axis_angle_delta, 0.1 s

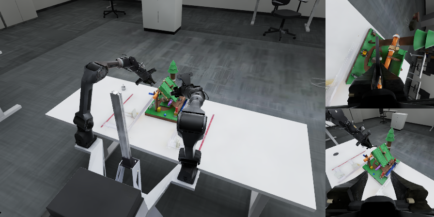R 311 -135 284, 64 57 -52, 67 -74 1, 60. L 479 112 179, 44 -44 -78, 40 -69 61, 9. Camera -614 -423 926, 72 31 -62, 38 -92 -1

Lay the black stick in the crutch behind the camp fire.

right position: 0.0 -0.3 -0.3; rotation: -0.43 0.57 -0.69 0.7; gripper: 6.0
left position: 3.5 -1.9 -4.2; rotation: -0.27 0.34 -0.90 8.3; gripper: 0.0
